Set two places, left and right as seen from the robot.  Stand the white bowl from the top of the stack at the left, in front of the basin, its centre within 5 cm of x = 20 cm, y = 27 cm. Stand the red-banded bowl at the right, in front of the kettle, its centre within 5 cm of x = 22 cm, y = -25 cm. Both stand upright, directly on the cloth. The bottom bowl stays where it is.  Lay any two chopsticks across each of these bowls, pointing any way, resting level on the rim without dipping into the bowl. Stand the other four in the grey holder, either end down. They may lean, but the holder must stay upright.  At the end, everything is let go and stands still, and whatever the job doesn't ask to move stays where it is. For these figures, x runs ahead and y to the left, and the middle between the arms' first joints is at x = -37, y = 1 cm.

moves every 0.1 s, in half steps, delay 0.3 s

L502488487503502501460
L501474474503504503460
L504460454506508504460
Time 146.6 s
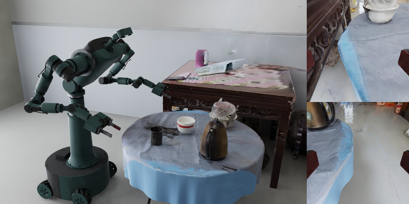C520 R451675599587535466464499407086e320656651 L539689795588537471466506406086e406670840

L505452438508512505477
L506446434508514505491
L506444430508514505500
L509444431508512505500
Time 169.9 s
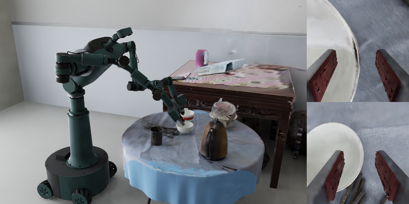C520 R551699683557582508491515402031e455593663 L552710733531594488425516436038e474667783

L500500500500502500462
L500500500500502500462
L500500500500500500478
L500498500500500500492
L500500500500500500493
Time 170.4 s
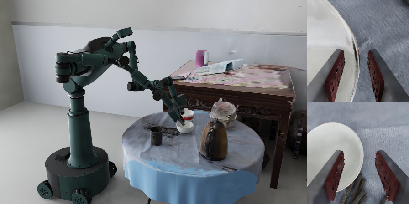C520 R551699683557582508491515402031e455593663 L552709733531594488425517436015e474667783

L500500500500500500493
hold
hold
hold
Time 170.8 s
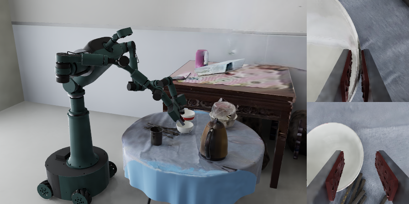C520 R551699683557582508491515402031e455593663 L552709733532594488425517436008e474667783

hold
L496488499
L491474499
L473464495
L457458492
L456468490
L463476492
L482486496
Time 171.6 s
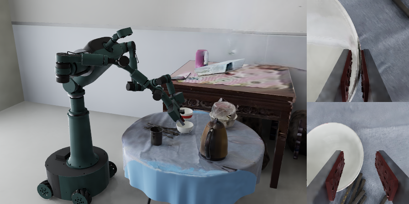C520 R551699683557582508491515402031e455593663 L547704733531594488425516436007e472667781

L497496499
hold
hold
L484506497e486506503
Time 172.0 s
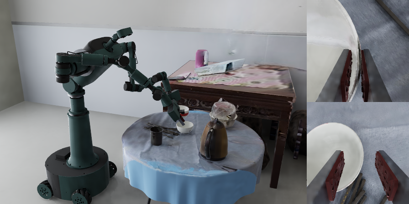C520 R551699683557582508491515402031e455593663 L541700731530595488425516436007e468668780

L443520489502502499493e455518506
L400530481e424526506
L379530478e407526506
L386520480499500503493e410518505
L423510488e439510503
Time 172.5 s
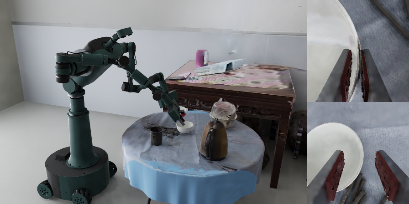C520 R551699683557582508491515402031e455593663 L533702729531594488425517437007e462670780

L469504496e475504503
L494502500
hold
hold
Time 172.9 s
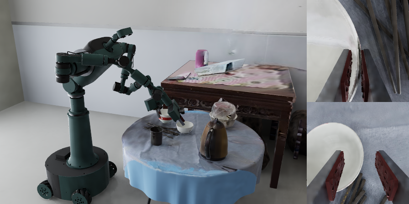C520 R551699683557582508491515402031e455593663 L513706726530595488424516437007e447673781

hold
L500504500
L502506499
L500506500
L500508500
L500508500
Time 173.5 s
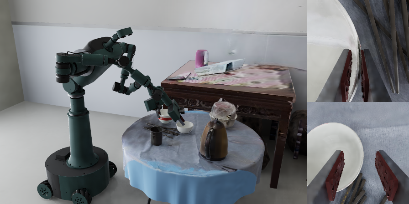C520 R551699683557582508491515402031e455593663 L513706726530595488424516437007e447673781

L500506500
L500506500
L500508500
L500508500
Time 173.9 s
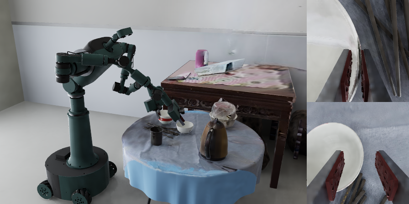C520 R551699683557582508491515402031e455593663 L513708726530595488424516437007e447673782

L500508500
L500508500498500501493
L500506500
hold
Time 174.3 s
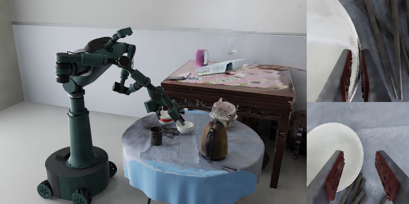C520 R551699683557582508491515402031e455593663 L513709726530595488424516437007e446674782

hold
hold
hold
L498500501500500500523
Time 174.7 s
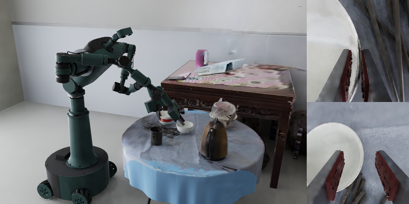C520 R551699683557582508491515402031e455593663 L514709725531594487425516436008e446674783

L498500501500500500523
L500500500500500500512
hold
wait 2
L500482500
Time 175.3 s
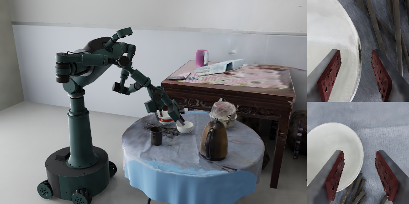C520 R551699683557582508491515402031e455593663 L514709726531594487425516436030e446674783

L497466499
L497478497
L499494498
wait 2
L500500500502500499470
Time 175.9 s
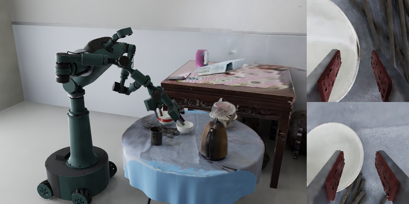C520 R551699683557582508491515402031e455593663 L513705725530594486424515436030e447673781

L500500500502498499470
L502500499500500500486
hold
hold
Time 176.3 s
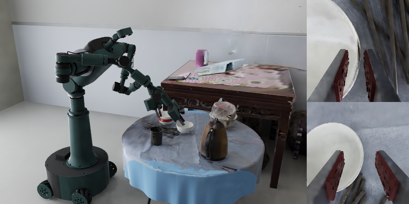C520 R551699683557582508491515402031e455593663 L513705725531594487425516436009e447673781

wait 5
L500476500
L501450502
L531434504
L559424504
L575424507
